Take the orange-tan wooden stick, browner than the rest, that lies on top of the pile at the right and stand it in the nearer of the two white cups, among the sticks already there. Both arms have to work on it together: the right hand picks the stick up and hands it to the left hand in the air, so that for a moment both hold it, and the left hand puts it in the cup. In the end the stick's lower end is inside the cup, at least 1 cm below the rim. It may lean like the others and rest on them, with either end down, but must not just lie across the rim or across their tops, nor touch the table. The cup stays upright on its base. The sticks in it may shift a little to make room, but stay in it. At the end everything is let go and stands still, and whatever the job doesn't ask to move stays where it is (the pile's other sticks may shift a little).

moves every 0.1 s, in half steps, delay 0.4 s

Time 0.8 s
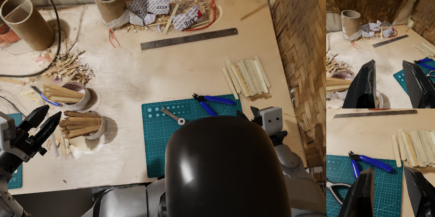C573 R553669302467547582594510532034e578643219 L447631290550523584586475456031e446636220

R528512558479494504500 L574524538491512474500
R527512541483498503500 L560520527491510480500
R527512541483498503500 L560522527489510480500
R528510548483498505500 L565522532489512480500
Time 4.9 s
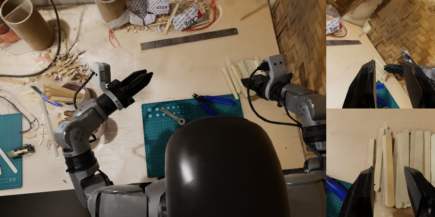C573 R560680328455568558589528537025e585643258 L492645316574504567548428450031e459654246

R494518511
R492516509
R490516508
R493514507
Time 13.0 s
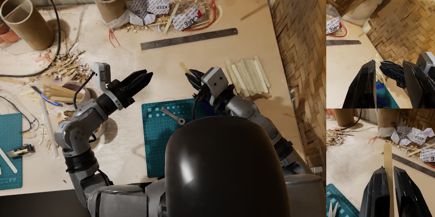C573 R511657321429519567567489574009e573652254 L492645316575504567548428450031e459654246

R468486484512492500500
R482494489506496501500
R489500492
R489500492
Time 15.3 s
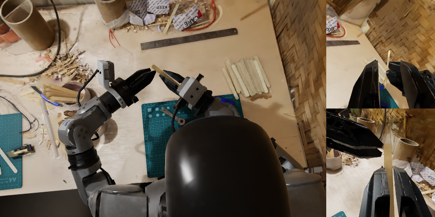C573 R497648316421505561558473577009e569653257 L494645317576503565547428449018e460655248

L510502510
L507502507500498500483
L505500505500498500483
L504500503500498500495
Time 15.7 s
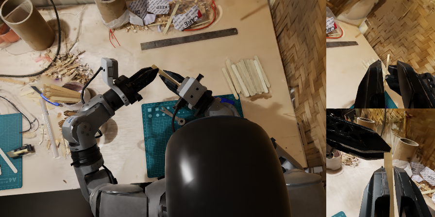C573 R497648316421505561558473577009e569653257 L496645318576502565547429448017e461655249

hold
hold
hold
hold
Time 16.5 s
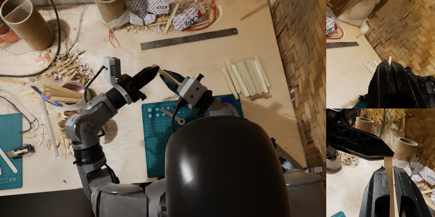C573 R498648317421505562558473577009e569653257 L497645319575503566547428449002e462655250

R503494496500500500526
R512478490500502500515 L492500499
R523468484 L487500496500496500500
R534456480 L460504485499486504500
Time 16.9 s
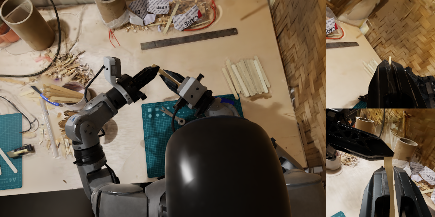C573 R497648316421505561557473577019e569653257 L497645319576503566547428449001e462655250

R538450479 L436510472497474508500
R533458484 L436508472497476508500
R531462483 L432504471499474508500
R531466485 L426506470499472508500
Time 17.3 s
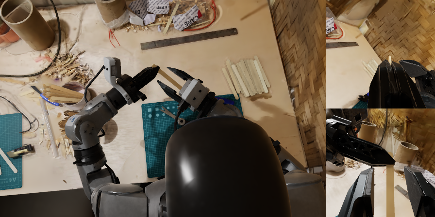C573 R500643313420504560557473578034e571652256 L495645318574503567549429450001e462655248

R533466484 L423508468498470510500
R526478491 L421506467500470510500
R519490497 L419506467498468510500
R514498501 L419506465499470508500
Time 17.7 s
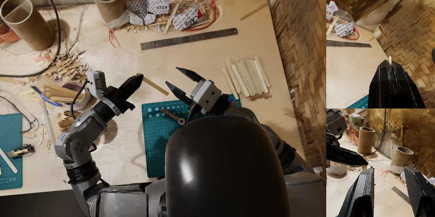C573 R504634309420503560557473578034e575651255 L484648313562508578559430460001e461655239

R509504504 L419506465499470508500
R507506505e513490506 L417508463499468508500
R507508505e515490507 L417510465498468510500
R505508505 L417510465498468512500
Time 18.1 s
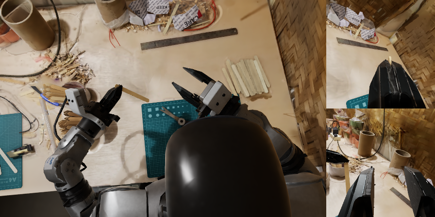C573 R507630307420503560557473577034e577650255 L471649307546512588569433473001e461654229

R503506505 L415512462498468512500
R503506505 L418514461496468509500
R504506503 L440510473497478508500
R502504502 L449508477497480508500
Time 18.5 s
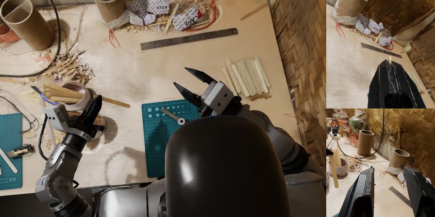C573 R508630307420503560557473577034e578649256 L458651302530514594575436486001e462653222

L452510475495482507500
Re511490508 L450510473495482505500
Re513488508 L456512476495484505500
L461510479495486505500
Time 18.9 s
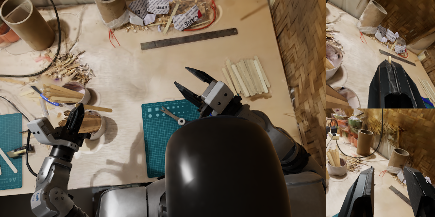C573 R508631307421504561558474577034e578649256 L449652298516515597579438496001e464652218

L467510480495488505500
L471508482495490503500
L477508484495492503500
L477508484495492503500
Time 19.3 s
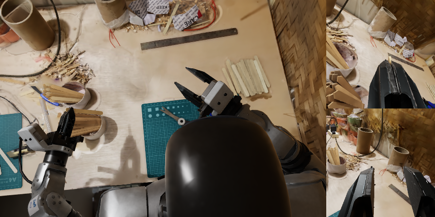C573 R508631307421505561558474577034e580648256 L442653296508516598580440503001e464652217

L477508484495490503500
Re511490508 L475508483495490503500
Re513488508 L479508484495492503500
L482508485495494503500
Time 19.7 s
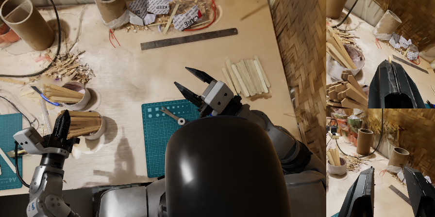C573 R508631307421504561558474577034e580648257 L440653295505516599580441506001e465651217

L486506487495496503500
L488506488495496503500
L488506488495496503500
L488506488495496503500
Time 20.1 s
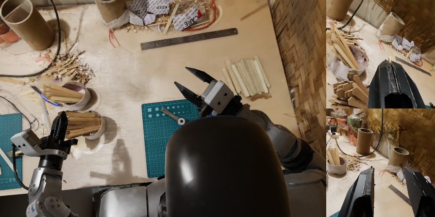C573 R508631307421504561558473577034e581647257 L438653294502516599580441508001e465651216

L491504492
L495502495
hold
hold
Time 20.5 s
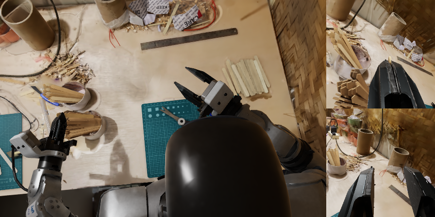C573 R508631307421504561558474577034e581646257 L437654293501517598581442510001e465651216

hold
hold
L504512501
L506524503
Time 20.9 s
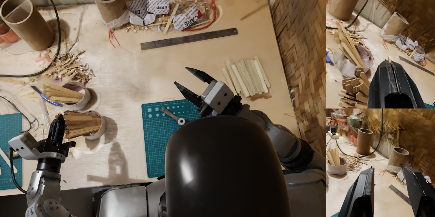C573 R508631307421504561558473577034e581646258 L437654292500518598581442511001e465651215

L509534504
L511534504
L511528504
L509520504
L509516506
L509516506
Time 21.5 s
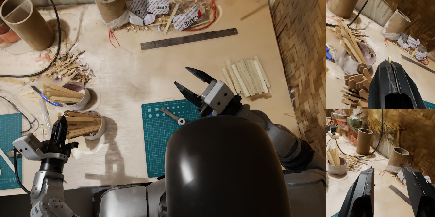C573 R508631307421504561558473577034e581646258 L437659292499518598581443511001e467652215

L509516504
L509516504
L507512505
L507510505
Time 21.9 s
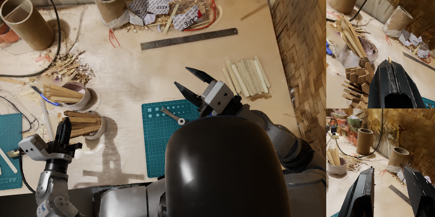C573 R508631307421504561558473577034e581646258 L438662292499519598582443512001e469652215

L505510505
L506508503
L504506503
L504504503
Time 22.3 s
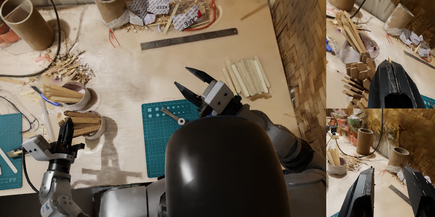C573 R508631307421504561558473577034e581646258 L439664293500518598582443511001e470653215

L504504503
L504504503
L504504503
hold
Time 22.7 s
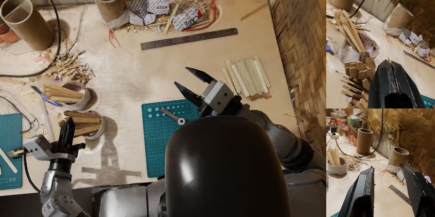C573 R508631307421504561558473577034e581646258 L439664293500518598582443511001e470653216

hold
hold
hold
L500500500498500500514
L500500500498500500513
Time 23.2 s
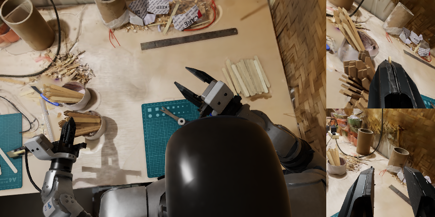C573 R508631307421504561558473577034e581646258 L439665293500518598581443511001e470653216

L502498500500500500509
L502494500
L500494500
hold
hold
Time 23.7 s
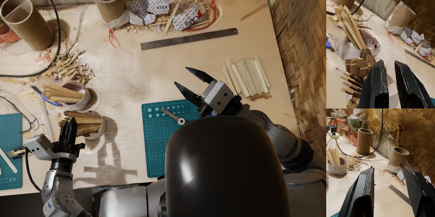C573 R508631307421504561558473577034e581646258 L439665293499520598581443512013e470653216

hold
L496492491
L490484486
L488468475
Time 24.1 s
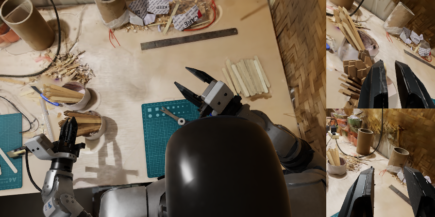C573 R508631307421504561558473577034e581646258 L440665293499519598581443511013e470653216

L485454471
L486432463498502498532
L489420457498500498533
L495430462500500498519
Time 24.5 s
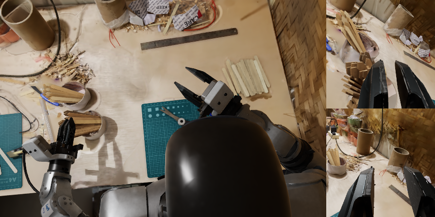C573 R508631307421504561558473577034e581646258 L438662291499518598581443511013e469652214

L497448471
L497474485
L496490491
L497500495
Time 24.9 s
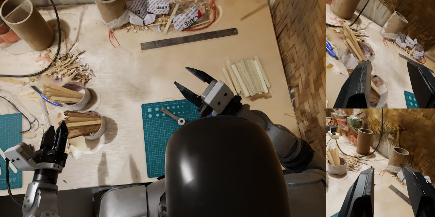C573 R508631307421504561558473577034e581646258 L436650285500519598581443511044e466648210

L497502495
L497502495
L495504495
L496502497
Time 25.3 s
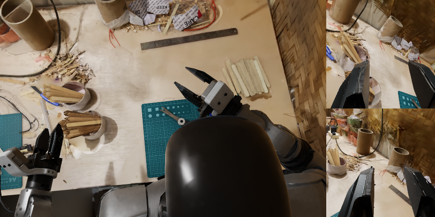C573 R508631307421504561558473577034e581646258 L436646283500517598581442510044e465646209

L496502497
hold
hold
hold
hold
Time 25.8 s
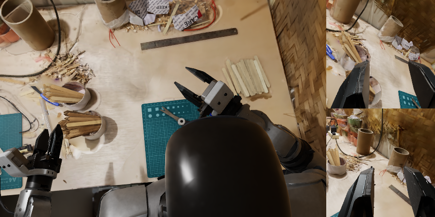C573 R508631307421504561558473577034e581646258 L436646283500518598581442511044e465646208

hold
hold
hold
hold
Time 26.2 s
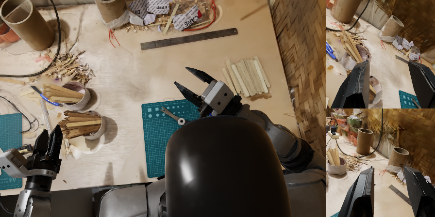C573 R508631307421504561558473577034e581646258 L436646283499518598581442511044e465646208

hold
hold
hold
hold
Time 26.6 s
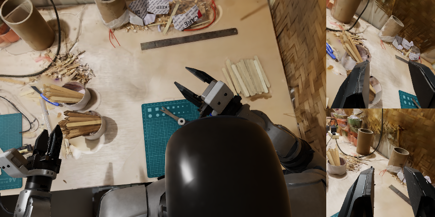C573 R508631307421504561558473577034e581646258 L436646283499518598581442511044e465646208

hold
hold
hold
hold
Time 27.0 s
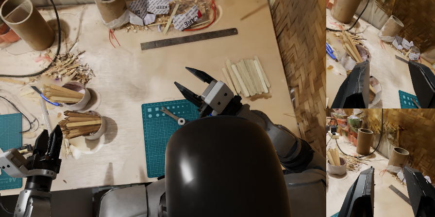C573 R508631307421504561558473577034e581646258 L436646283499518598581442511044e465646208

done
